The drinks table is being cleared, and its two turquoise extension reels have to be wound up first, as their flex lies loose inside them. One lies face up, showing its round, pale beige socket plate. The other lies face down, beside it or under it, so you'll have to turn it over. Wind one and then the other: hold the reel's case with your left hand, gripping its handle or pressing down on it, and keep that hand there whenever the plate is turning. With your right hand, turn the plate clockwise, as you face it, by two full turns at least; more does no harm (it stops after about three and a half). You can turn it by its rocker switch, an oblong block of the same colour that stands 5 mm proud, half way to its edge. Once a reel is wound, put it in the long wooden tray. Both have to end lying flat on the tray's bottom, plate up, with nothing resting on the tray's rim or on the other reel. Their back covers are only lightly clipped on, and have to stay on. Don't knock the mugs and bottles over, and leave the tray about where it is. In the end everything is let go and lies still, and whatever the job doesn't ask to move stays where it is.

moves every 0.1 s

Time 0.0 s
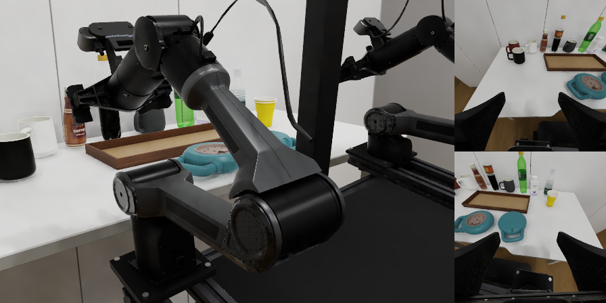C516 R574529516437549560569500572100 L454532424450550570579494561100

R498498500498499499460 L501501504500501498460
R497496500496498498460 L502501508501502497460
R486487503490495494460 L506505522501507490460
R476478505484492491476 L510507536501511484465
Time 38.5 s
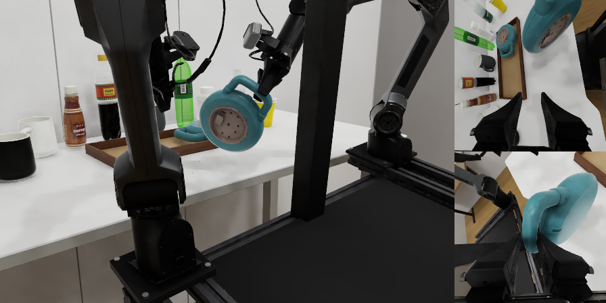C516 R519534479452571448482550585027 L470537475506582557541550424035

R463484499484509518490 L513508486509541546500
R477492501492505514490 L526502503511539541500
R486497501497502511490 L534497513513537538500
R491501500499501509490 L541490516516535532500
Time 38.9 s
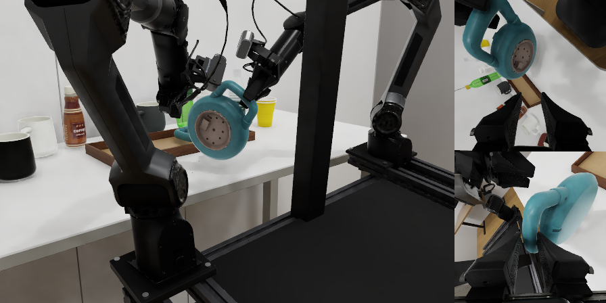C516 R513538479444562445484557581027 L481539473499576565475563426035

R493504500500500508490 L545486515518532526500
R493505500500500508490 L548486510517530521500
R493505500501500508490 L549486507517528518500
R493498501501500508490 L544487503515524514500
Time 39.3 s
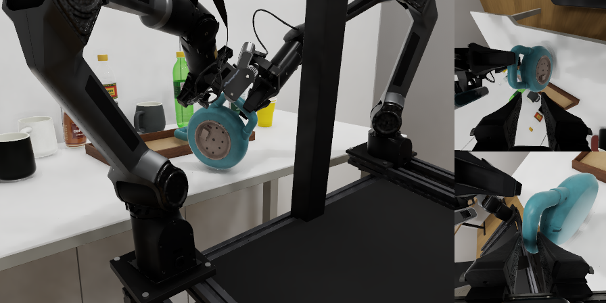C516 R513543479442560445483557580027 L498534475509563577436563456035

R494498502501500506490 L540489500514521511500
R494498503502500504490 L527493500509514506500
R494498503502501504490 L517496501506508503500
R495498504502501503490 L507499502503503501500
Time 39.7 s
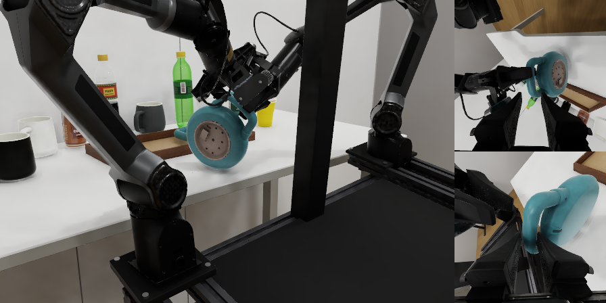C516 R512543478441558444481557580027 L507531474517556581425561474035

R495498504502501503490 L502501502
R495498504502501503490 L499502503
R495498504502501503490 L499502502
R495498504502501503490 L499502503
R495498504502501503490 L499502503
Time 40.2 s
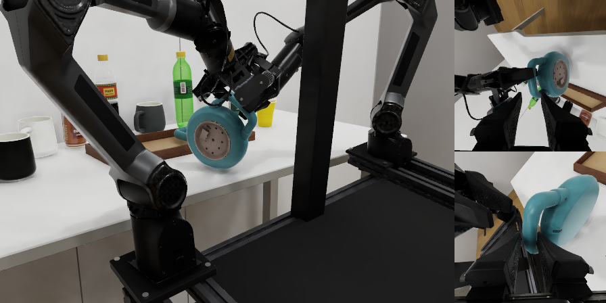C516 R512543478441558444481557580027 L508531474518556581424561475035

R495498504502501503490 L499502503
R495498504502501503490 L499502503
R496498504 L499502503
R497498503 L499502502
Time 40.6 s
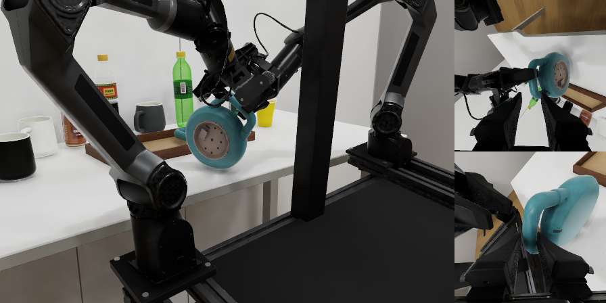C516 R512543478440558444481557580027 L508531475518555581424561475035

R497497503 L498502502
R497497503 L498501501
R497497503 L498501501
R498498503 L498501501
R497497503 L498501501
R498498503
R498498503
R498498503 L499500501
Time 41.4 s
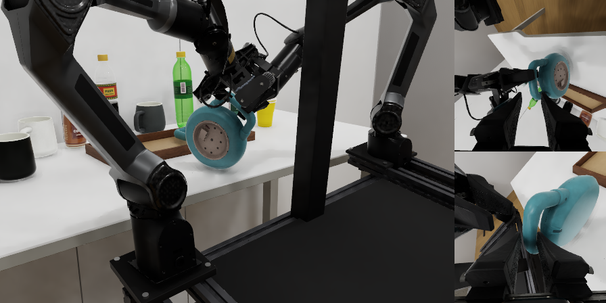C516 R512543479440558445481557580027 L508532475518555581425561475035

R498497502
R498497502
R498498502
R498498502
R499498501501500500490 L498502503500499499500
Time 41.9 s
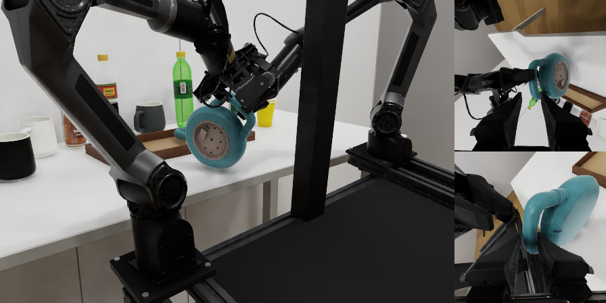C516 R512543479440558445481557580027 L508531475518555581425561475035

R500498500 L497503505500498499500
R500498500 L499508511500497497500
R500498500 L501512516500497495500
R500498500 L503515519500498495500
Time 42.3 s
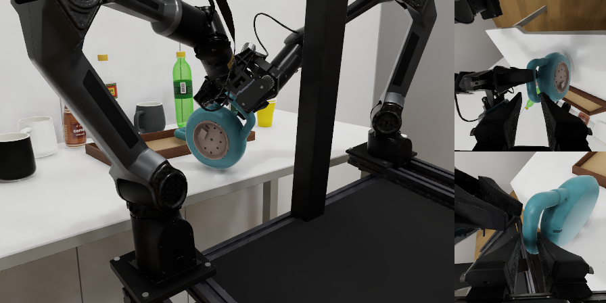C516 R512543479440558445481557580027 L507534479517555582428564472035

R499498501 L504514519500499495500
R500498501 L505510517500499497500
R500498501 L505506516
R500498501 L503503512
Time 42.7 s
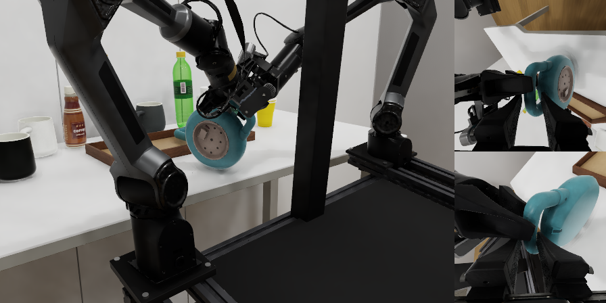C516 R512543479440558445481556580027 L509539484518555581430565471035

R500498501 L502499509
R500498501 L500497506502500499464
R500498501 L500495504502500498464
R500498501 L498497503501499499473
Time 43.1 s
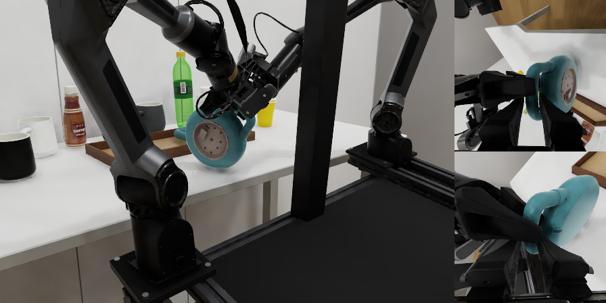C516 R512543479440558445481556581027 L510539485519554582430566472028

R500498500 L498497502501499499473
L498497502500499499472
L498497502
L498497501
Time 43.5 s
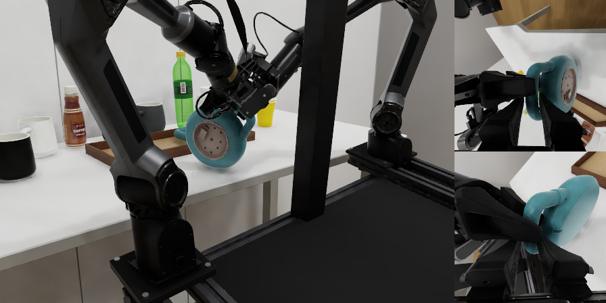C516 R512543479440559445481556581027 L510539485519554582430566473028

L498497501
L498497501
L498497501
L498497501
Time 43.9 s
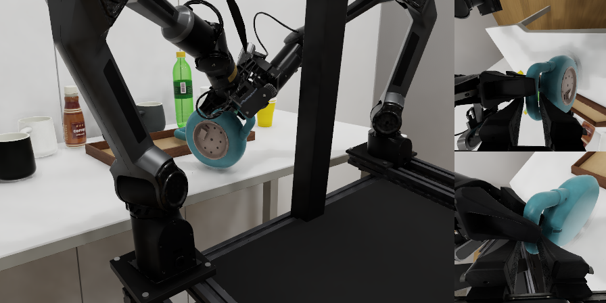C516 R512543479440559445481556581027 L510539485519554582430566473028

L499497501
L498497501
L498497501
L498497501
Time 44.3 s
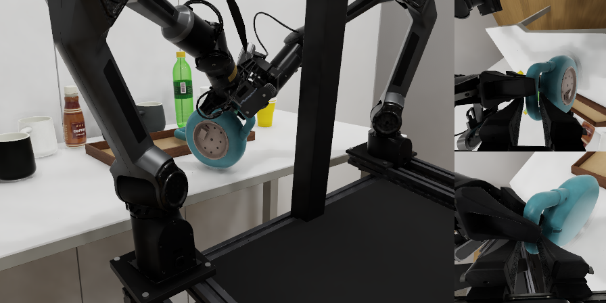C516 R512543479440559445481556581027 L510539485519555582430566472028

L499497501
L499498501
L498497501
R500499500499500500514 L498497501
R500499500499500500509 L498498501
R500499500499500500507 L499497501
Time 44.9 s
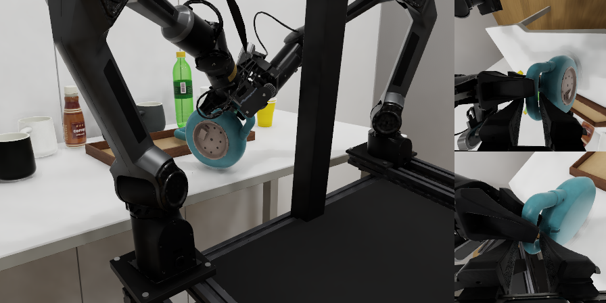C516 R511543480440559446482555581036 L510539485519555582430566472028

R500499498 L499498501
R500499497 L499498501
R500500497 L499498501
R502497499 L499498501
R503494500498499501500 L499498501
R507489505 L499498501
R512484508 L500498500
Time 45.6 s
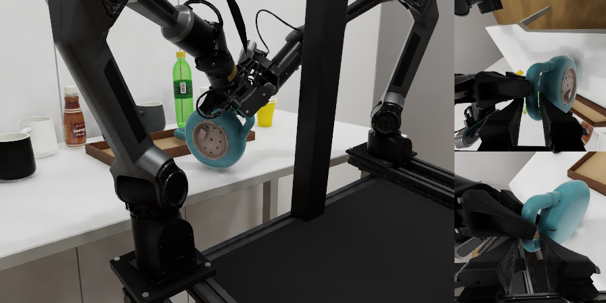C516 R512541482439558447481555582036 L509539486519555582431567471028

R518480512499498500500 L498496500501499501490
R522479514 L495494500
R522484511503494500506 L493486499502498502490
R521490507506490500506 L493476499502498501490
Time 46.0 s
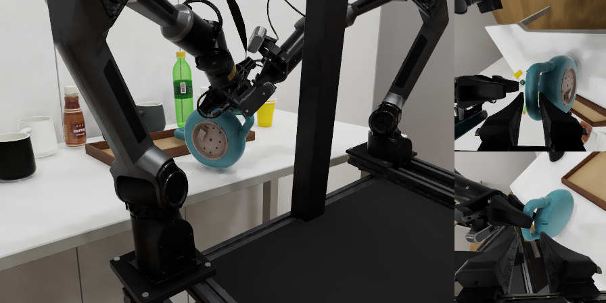C516 R517534488438559448478551583039 L508539485518556581432566469028

R517498503511485501500 L487465500500495499490
R514503501513482502500 L485455501499493496490
R512504500515481502500 L482454504493485488490
R511505500516480502500 L478459507487478482490
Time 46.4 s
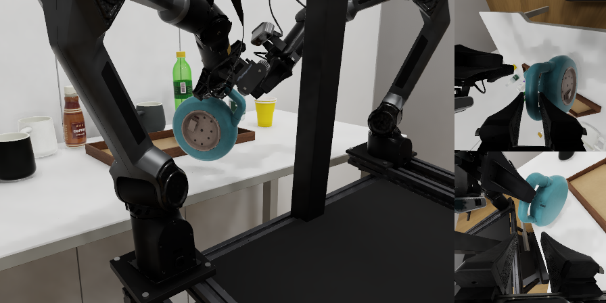C516 R521534491444566449462535586041 L502531486509563577443567453028

R511505501516480502500 L475470506481471475490
R511506501515479502500 L476481504478468472490
R511506502515478501500 L479490502478465470490
R511507503515478500500 L481494501479463469490
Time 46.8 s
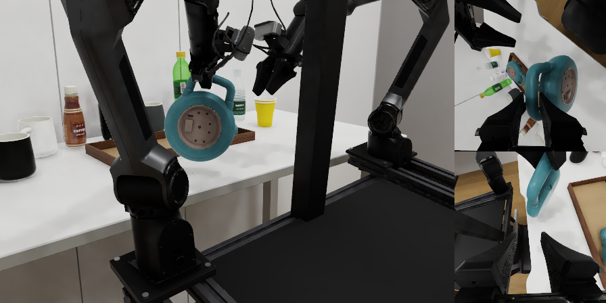C516 R523534494451573453444514581041 L493528487503581559487559420028

R510507504515478499500 L485500501480461468490
R510508504515479499500 L488504501480461468490
R507509503515478499500 L492510501481460467490
R504510502515478499500 L495514502481459467490
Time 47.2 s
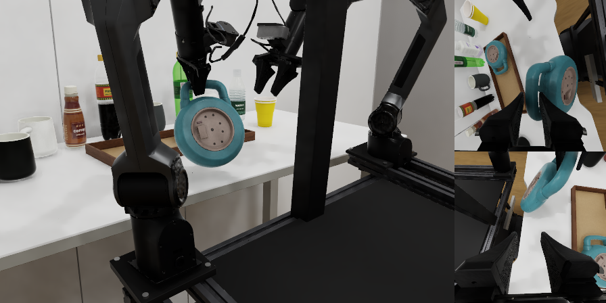C516 R525534497459581459427497568041 L488533487509592538541532414028

R502510502514478498500 L498520505482459466490
R501510502514478498500 L501525508482458466490
R500510503514478498500 L502529511483458465490
R499510503514478498500 L503533513483458464490
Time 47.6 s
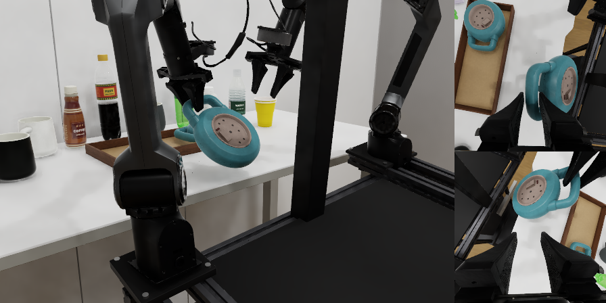C516 R523536500466588467414484548041 L486544488526593524580493441028

R498509503514478498500 L502535518484458463490
R498509504514478498500 L501535523484458462490
R497508504515478497500 L499533526487461464490
R496508505515478497500 L497531527489464467490
